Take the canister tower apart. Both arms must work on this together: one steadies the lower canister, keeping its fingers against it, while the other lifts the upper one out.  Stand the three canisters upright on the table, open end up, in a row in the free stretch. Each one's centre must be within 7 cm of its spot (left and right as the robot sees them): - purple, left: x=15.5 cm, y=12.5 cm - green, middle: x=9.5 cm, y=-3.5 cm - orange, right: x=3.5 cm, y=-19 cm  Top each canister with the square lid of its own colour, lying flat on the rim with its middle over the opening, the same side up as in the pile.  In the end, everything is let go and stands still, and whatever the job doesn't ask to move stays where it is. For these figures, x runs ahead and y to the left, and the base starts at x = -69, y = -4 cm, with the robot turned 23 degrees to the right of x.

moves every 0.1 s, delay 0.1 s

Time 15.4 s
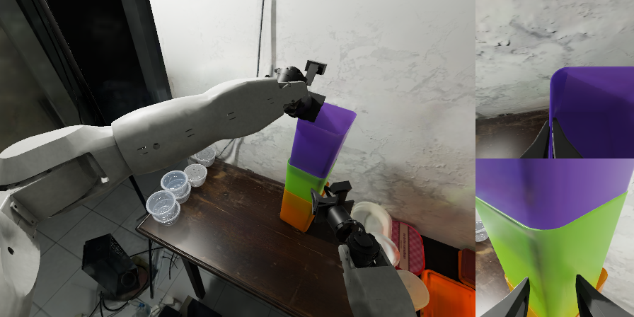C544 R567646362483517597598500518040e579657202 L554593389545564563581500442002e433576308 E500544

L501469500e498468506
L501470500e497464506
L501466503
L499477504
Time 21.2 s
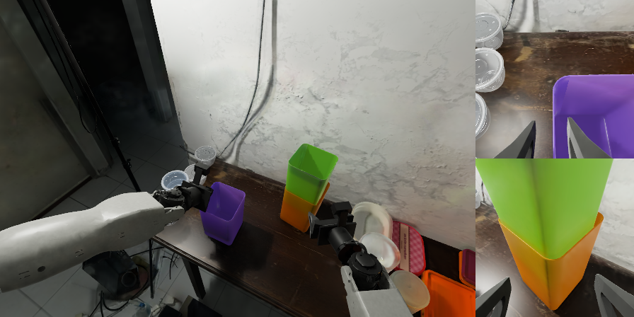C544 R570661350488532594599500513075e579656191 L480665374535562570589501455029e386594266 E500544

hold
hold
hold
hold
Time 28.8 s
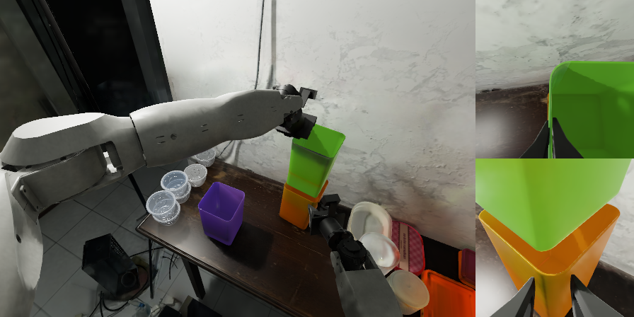C544 R569669362486533593599500515032e578657203 L554616390541578548581493442002e437571310 E500544

L501496501
L500497501
hold
hold
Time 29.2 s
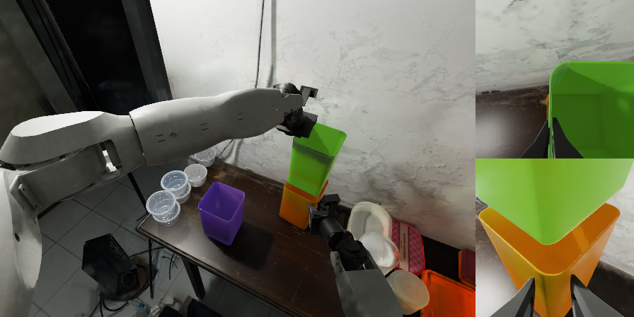C544 R569669362486533593599500515032e578657203 L554615390542577548581492442002e437570310 E500544

hold
hold
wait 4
R501498494500500500515 L491498500
R502497488500500500515 L482498501
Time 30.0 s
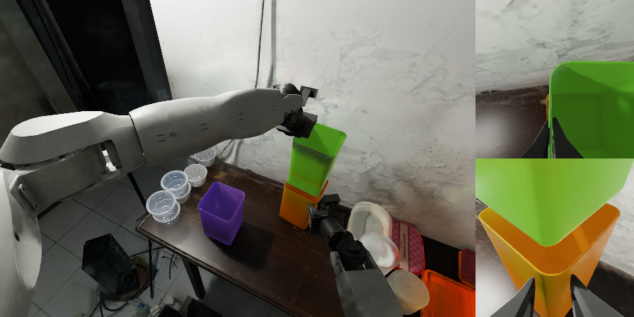C544 R569669362486533593599500515034e578657202 L554615390542577548581492442002e436570310 E500544

R503487481499500500509 L467497502
R504481475 L457497503
R508464477496497499500 L451497496500498501498
R510453480493494499500 L450497489500497501498
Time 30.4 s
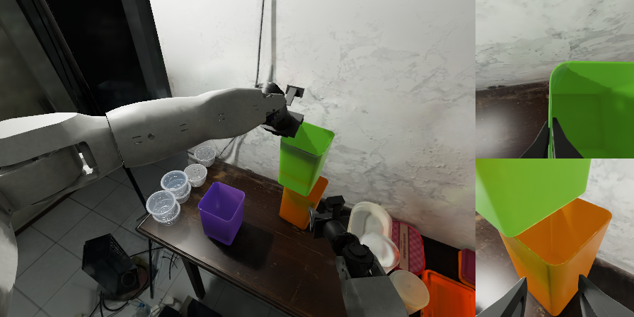C544 R569663355485535593599501516046e580657198 L543614390543577548581491442002e427569307 E500544

R516443486490491497500 L455499474500496500498
R520436493489490495500 L459499465500495500498
R525448502485489492500 L468502453500495500498
R528461509482488491500 L473507446500494500498
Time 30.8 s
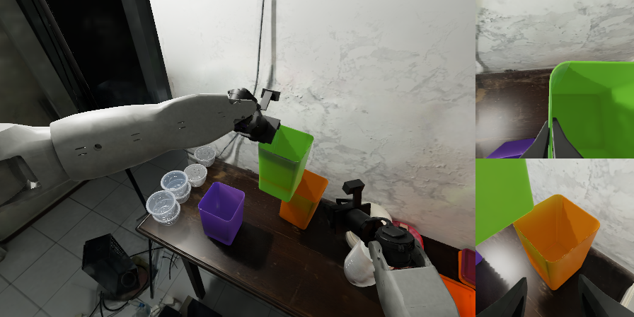C544 R574644350476549584596501527046e594655202 L526612380539576551584492447002e411569299 E500544

R531482509474483487500e712371580 L479520444499494500498
R539492507465478483500e723330596 L482532446499495500498
R551491509463472476500e722298607 L486550461499496500498
R564489510460466471500e715272617 L489564474
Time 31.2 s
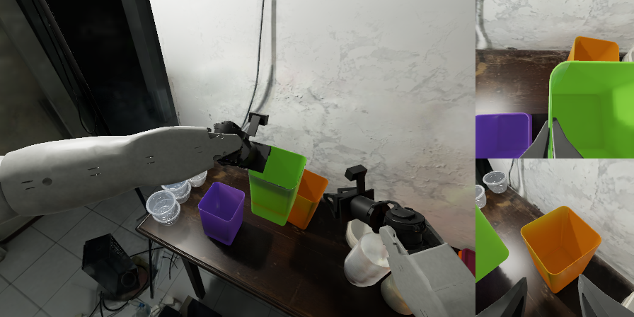C544 R572639352469552579593502536046e614649212 L519619361536575555588491454002e400574290 E500544

R573494505459459464500e699262615 L492572487
R588499501459453459500e682260611 L497571492e505546484
R604503497460448453500e665260604 L499564496e508547485
R620506494461443449500e648264598 L502563496e510546485
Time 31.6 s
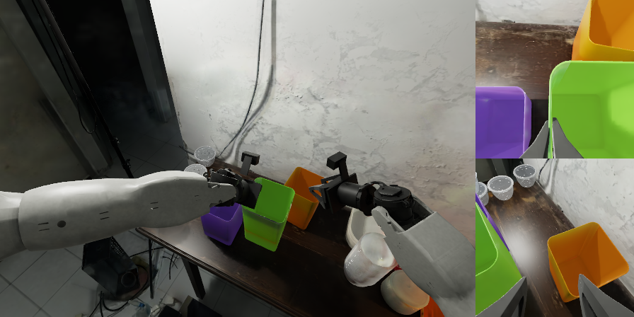C544 R560635356456557569583497556046e631639227 L515645356534576555589492455002e398585284 E500544

R632508491462438444500e632270592 L502559494e510538487
R645510489462432440500e617278588 L501552492e509531489
R657511487463427436500e604286583 L501533493
R670513486465421432500e592295579 L503517497
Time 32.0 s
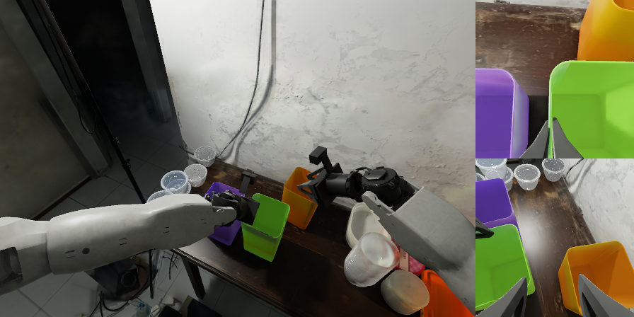C544 R551633357447563557568491573046e641627240 L515665355534577554589492455002e401598280 E500544

R682514485467415427500e581304574 L503502502
R693515483469408423500e572314569 L503499501
R705516481471402419500e565323562 L501499500500500500525e502506496
R708516481472408421500e559334552 L501499499500500500525e501507495
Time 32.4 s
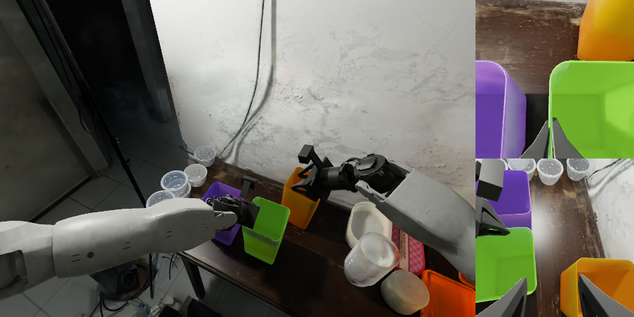C544 R546633356443568546552486585046e647615251 L515666355535577554589491455005e402600279 E500544

R711516482473413424500e554344544 L501502497500500501519
R712516482474419426500e550355536 L500506494
R712515483475425428500e546366529 L500503497
R709513484476431431500e542377522 L500498501
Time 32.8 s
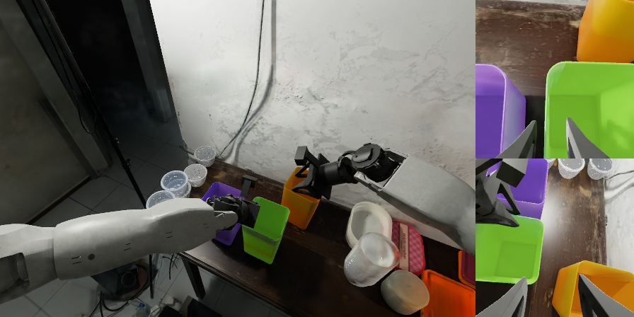C544 R547634356443574534533482593046e652603258 L516667355535577554589491455025e402601278 E500544

R705512484477436434500e538388517 L500497502
R706510483480430432500e532398514 L500497501
R707509482483423431500e529407511
R705507481486417430500e525416507
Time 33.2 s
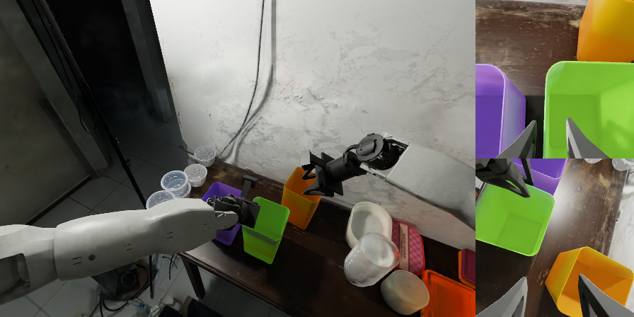C544 R554636355448583521510481598046e656591263 L516666355534577554589492455025e402601278 E500544

R711506476489412431493e528424496
R716505473492409432493e531432484
R718504470495412437485e535440470
R716502468497418443490e538449457
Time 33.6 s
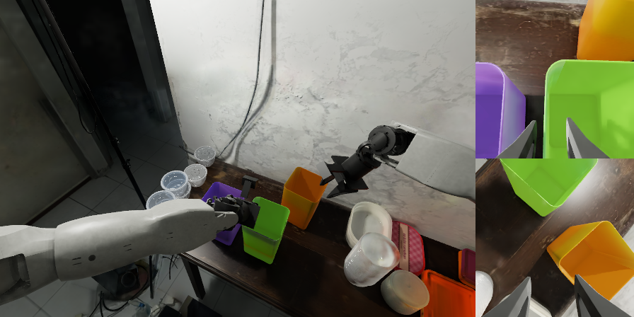C544 R571639352463593504469483593036e659580264 L516666355534577554589492455025e402602278 E500544

R695499471498431452490e536459453
R667498473498446461500e532469453
R627497478497461471500e524479461
R585496484497477481500e516486473
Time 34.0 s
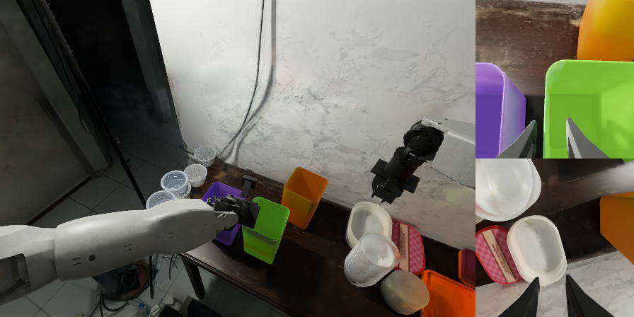C544 R610640346499600495422502563024e666570257 L516666355534577554589492455025e402602278 E500544

R541496492498491492500e508492486
R508496499
R495498501
R495500500
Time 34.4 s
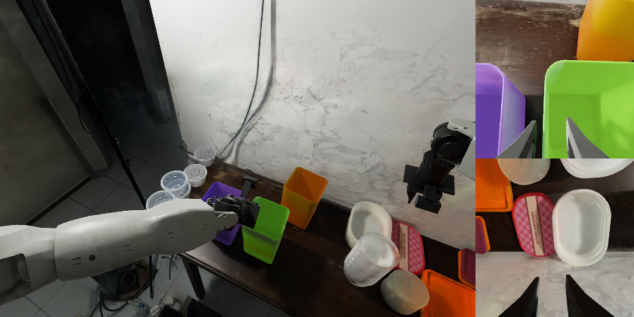C544 R628639343512599493416514552023e670568251 L516666355534577554589492455025e402602278 E500544

R497500499
R498500499
hold
hold
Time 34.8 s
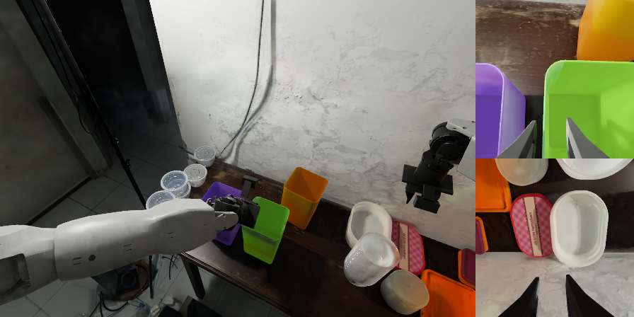C544 R627639343512599493415513551023e670568251 L516666355534577554589492455025e402601278 E500544

hold
hold
hold
hold
hold
R500498500
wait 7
L500490500
L500482500
L502467501
L502457505
L517460520502502500500
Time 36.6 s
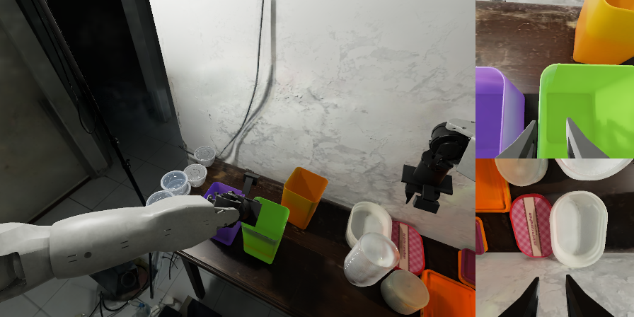C544 R627639343512599493415513551023e670568251 L516660354534577553589492455025e403600280 E500544

L532470532502504500500e528498524
L547487541501505501505e546506530
L557499540501507500505
L558507541501507501505
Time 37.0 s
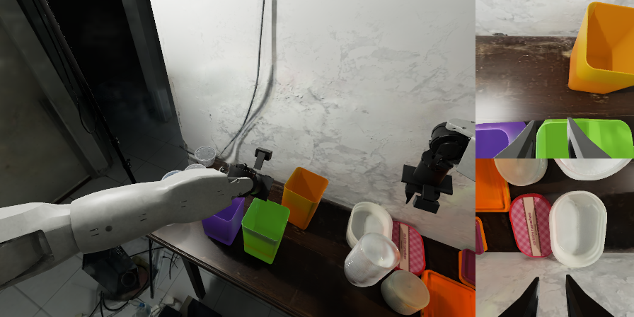C544 R627639343512599493415513551023e670568251 L527649368536576555587494452028e412599288 E500544

L556507543500507502500e561501530
L549505540501506501500e556499525
L544505536501505501500e551497521
L528508522
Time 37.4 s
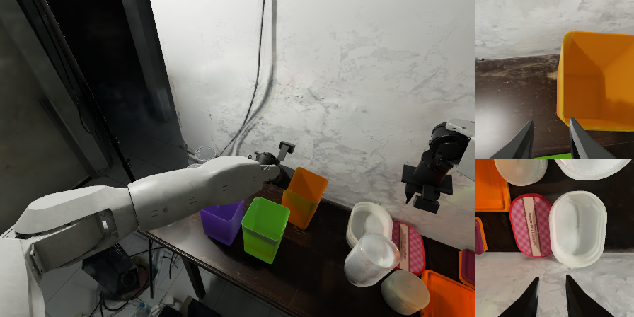C544 R627639343512599493415513551023e670568251 L545655382538577551583496445031e431600297 E500544

L514511509
L503510501
L498507501
hold
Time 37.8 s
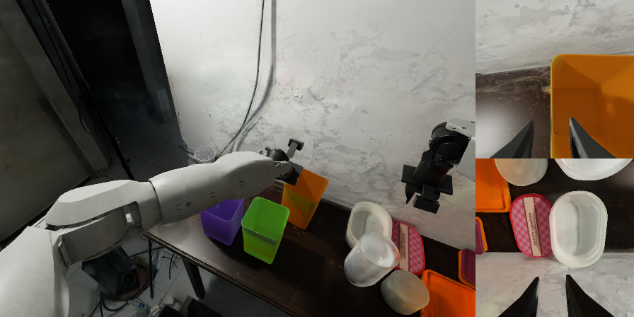C544 R627639343512599493415513551023e670568251 L551658386539577551582497443031e440601300 E500544

hold
L499498501
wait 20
L503504504
L507509509
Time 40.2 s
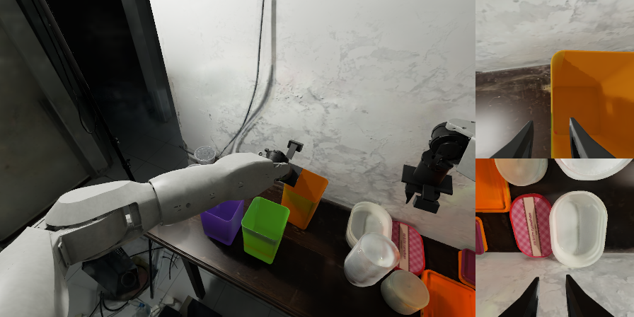C544 R627639343512599493415513551023e670568251 L551658386539577551582496443031e440601300 E500544

L509513513501499500496
L515514510
L514513507500501500490
L512512505500501500492
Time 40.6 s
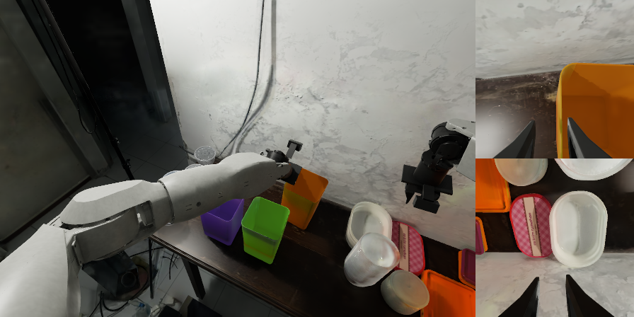C544 R627639343512599493415513551023e670568251 L553663392539576552583497444026e445602301 E500544

L506506503500500500476
L503502500500500500480
L501500499499500500493
hold
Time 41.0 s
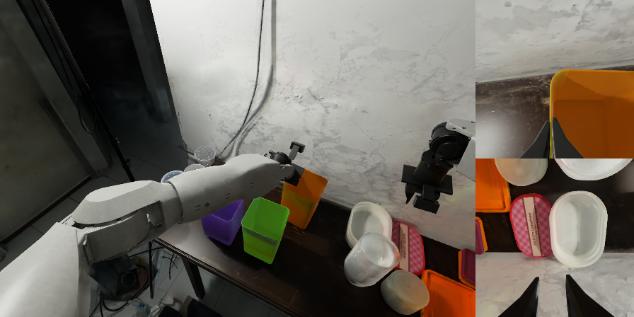C544 R627639343512599493415513551023e670568251 L555666393539576552582497443002e449602301 E500544

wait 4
L500494499
L501489499
L500486499
L501484499
L500481502
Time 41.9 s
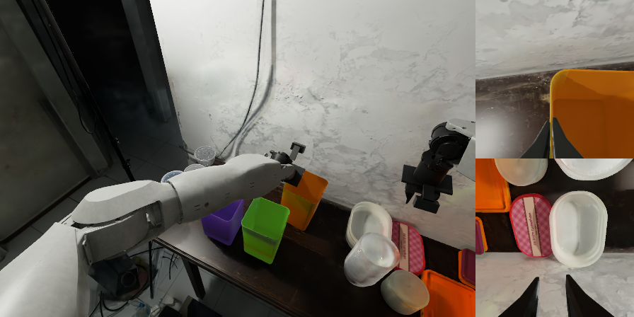C544 R627639343512599493415513551023e670568251 L555665391538577551582497443002e448602301 E500544

L501478504
L501483503
L501490501
L501494500
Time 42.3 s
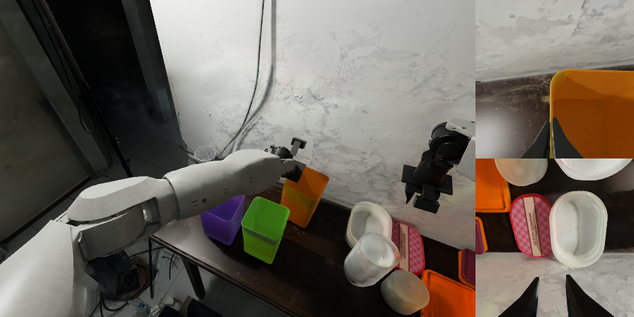C544 R627639343512599493415513551023e670568251 L555661392538577551582497443002e447600302 E500544

L501495500
L501495500
L501495500
L501496500
L500496501
L500496501
L500497501
L500497501
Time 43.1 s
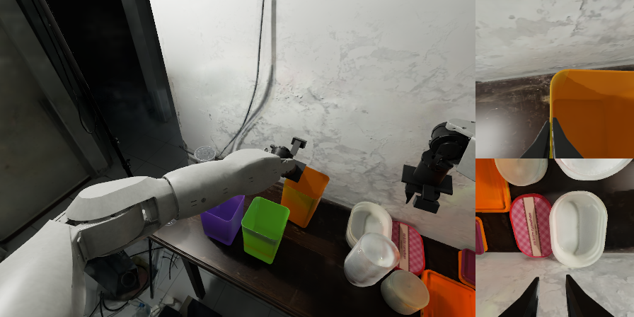C544 R627639343512599493415513551023e670568251 L555660392539577551582497443002e447600302 E500544

L501498500
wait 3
L504499491500499501498
L507499482500497501498
L515499467500496499498
L520503456499496499498
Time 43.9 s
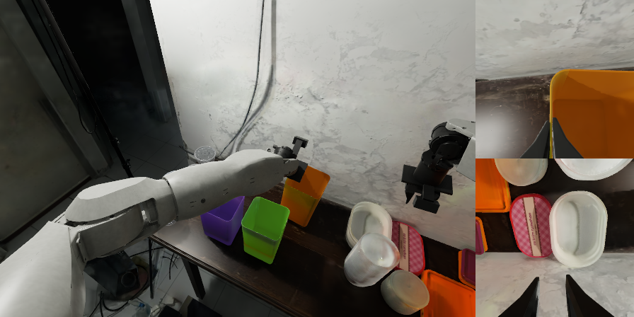C544 R627639343512599493415513551023e670568251 L556658389535576554585499447002e447602301 E500544

L518507449499496499498
L515506448499495499498
L508503447499496499498
L500503447499497499498e488525478
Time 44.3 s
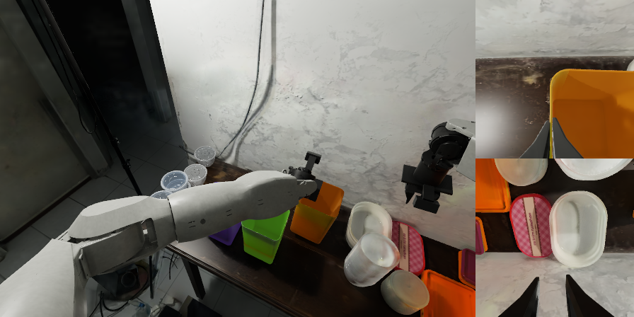C544 R627639343512599493415513551023e670568251 L562659371532576556588498453002e445609296 E500544

L488504448e478523476
L480506448
L474509447
L473506450
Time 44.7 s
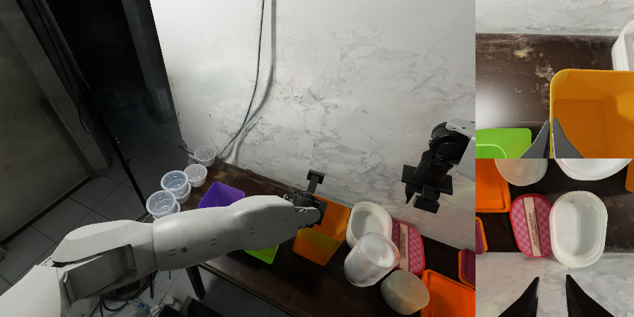C544 R627639343512599493415513551023e670568251 L558659351531576557589497454002e438616289 E500544

L480510462
L485511476e481472513
L492511492e493480511
L497505503e499490506
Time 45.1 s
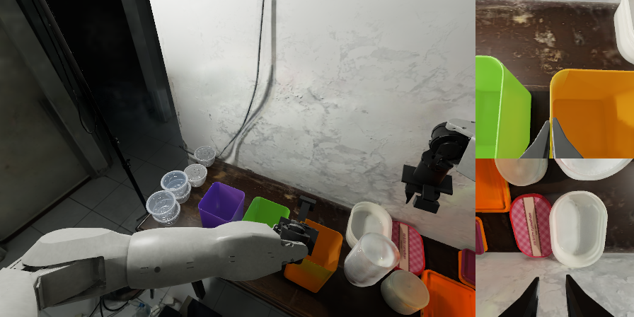C544 R627639343512599493415513551023e670568251 L550665336531577555589497454002e428614286 E500544

L500503504
L500504499
L500503497499500500525
L501502497499500500525
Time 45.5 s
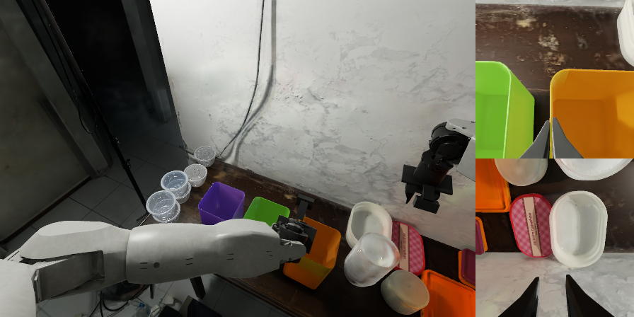C544 R627639343512599493415513551023e670568251 L550665338531576557589498455005e427612288 E500544

L501502497500500500519
L501502497
L501501498
hold
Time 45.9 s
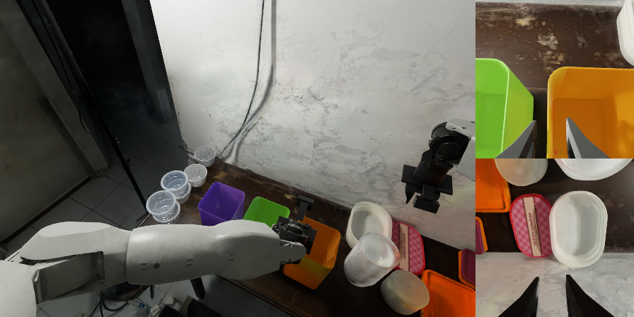C544 R627639343512599493415513551023e670568251 L550666337531576557589497455025e427612288 E500544

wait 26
R508501499500501499500 L499489499
R516504498 L499479498
R528510495500503499500 L497463496
R542515493499505498500 L494443503e500393556
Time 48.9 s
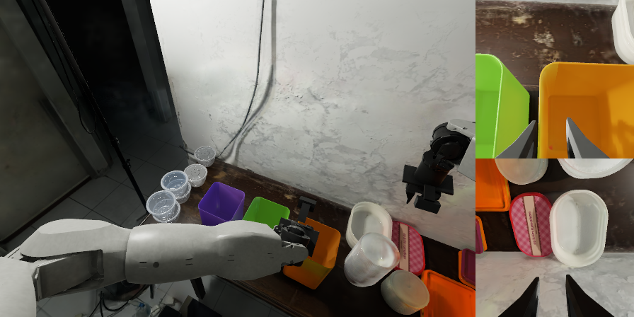C544 R629640343511599494415513551023e670568250 L551664335532577555589496455025e427609290 E500544

R555524488498506498500 L473436498506498499512e486378549
R560529487498506498500 L453432489510496498512e461391524
R561533485499505498500 L426440479512496495521e433414492
R538520488498503498500 L429455480510495497515e438432483
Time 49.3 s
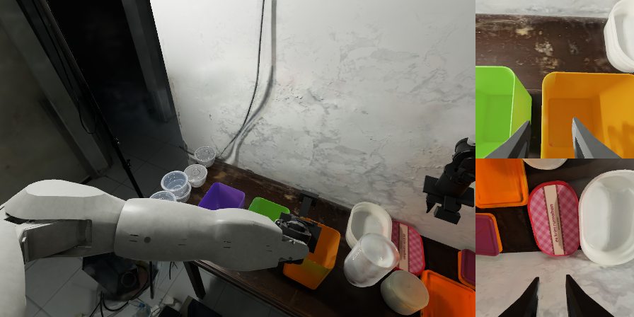C544 R648651340512599492419514557023e672568245 L549654333534574558589496454039e424592297 E500544

R515505493 L441471488508493500508e453452479
R522513495500501500500e495479503 L437482483509494498500e447474458
R517509499e493474506 L461487488507494500500e469484464
R536516492499501498500 L451493478508493499514e459501439
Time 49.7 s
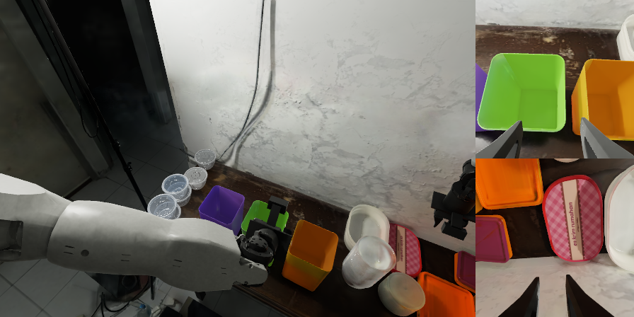C544 R655661339513599491420516557023e670566245 L525647329532565568591498459050e404581289 E500544

R542523493 L437495472509492499514e446517412
R550537486e490505500 L421493466513491498522e435513397
R550546477496501498500e490517499 L401499459516490497515e424505382
R546555481e488527501 L390506455517489497518e421500375
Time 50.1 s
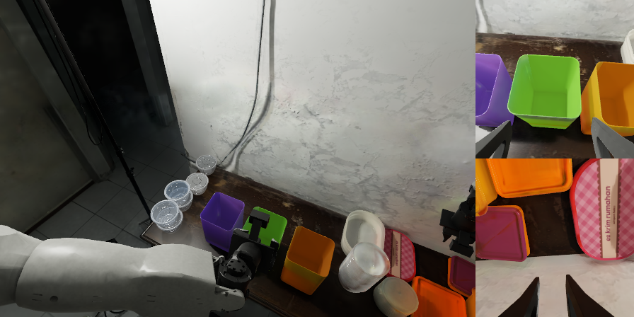C545 R669681332514599491422516560023e665574242 L514652325534558574592498460072e391594276 E500544

R552568481e484536507 L386511451516489498511e423494372
R550574475e483539509 L397509454514491498510e433490383
R542573471496500499500e481538510 L410504458513493499505e443485395
R526554478497500499500e484528509 L429500467510495500500e457486414
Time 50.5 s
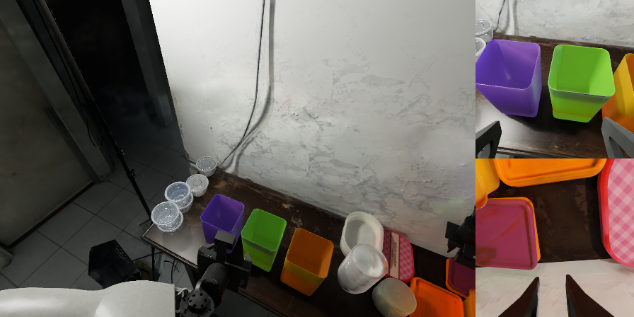C544 R682695335513599493422515560023e661580250 L494653322529550582595498467087e376594260 E500544

R510531489 L446501473507496501500e469489431
R499509501 L462502478504498501500e479491450
R498499507 L475502483e486493467
R500497503 L486502489e493494482
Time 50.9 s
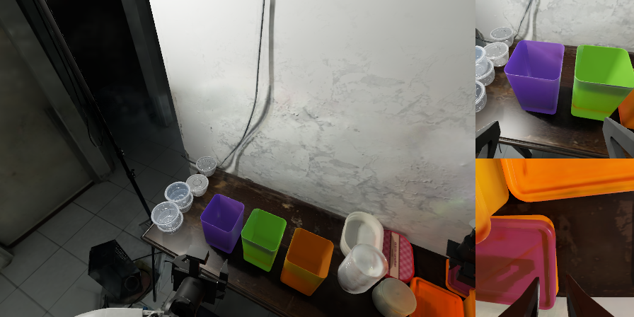C544 R687708329514599490422517560023e657588252 L480652317526543586596500470088e368592244 E500544

R500497502 L494502494
R501497501 L500498500
R501497502 L501497501
R501497501 L501497501
R500497501 L501497501
R500498501 L501497501
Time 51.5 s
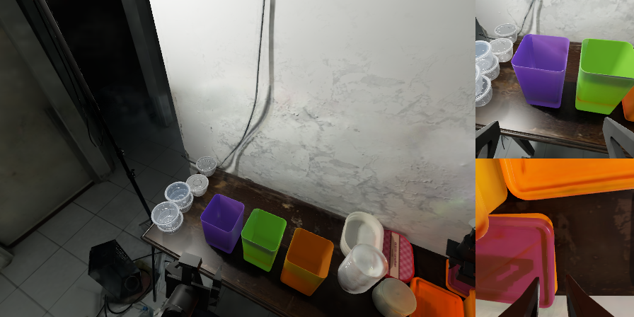C544 R687708330514599490422517560023e657588252 L477654315526544586596501471088e366591239 E500544

L501498500
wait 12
L499498500
hold
hold
R501501500
R502504500
R501505500
R500506499
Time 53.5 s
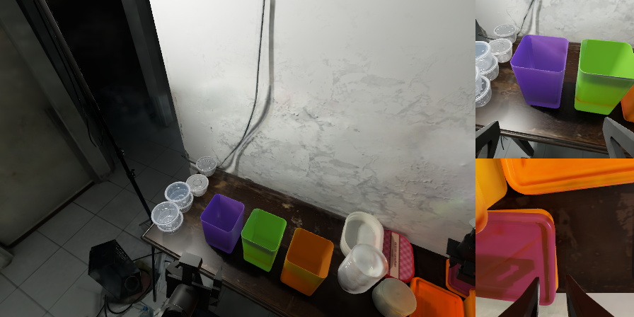C544 R688708331514599491422517560023e656588253 L478654315526544586596501471088e366591240 E500544

R500507499499499501500
R501506498
R501507497
R501508497
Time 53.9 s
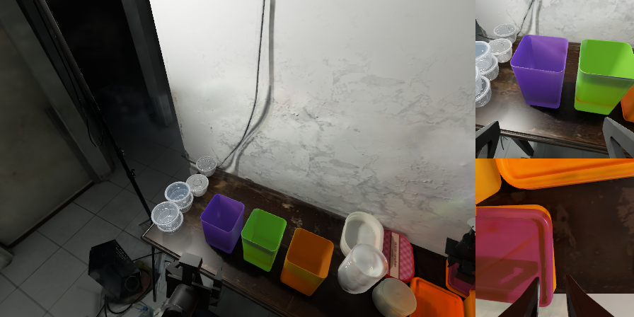C544 R688710332514599491421516560023e655590255 L478654315526544586596501471088e366591240 E500544

R501508496
R500508496
R500508496
R500507496
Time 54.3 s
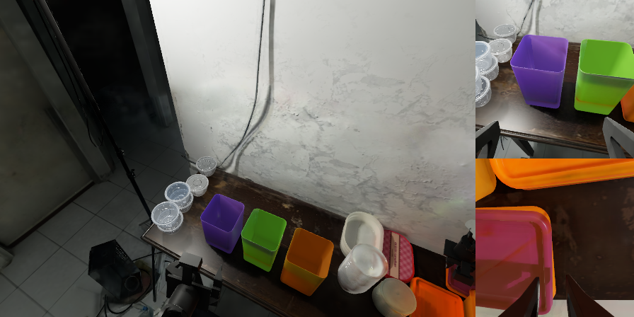C544 R689713332513599491421516560023e653592256 L478654315526544586596501471088e366591240 E500544

R499507496
R500507496
R501507496
R500506496
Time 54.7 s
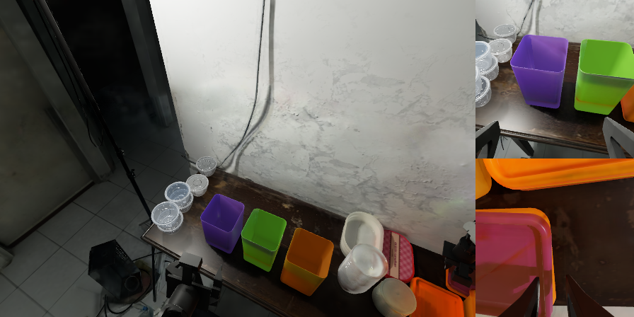C544 R689715332513599491421516560023e652594257 L478654315526544586596501471088e366591240 E500544

R500506495
R500506496
R500506496
R500506496
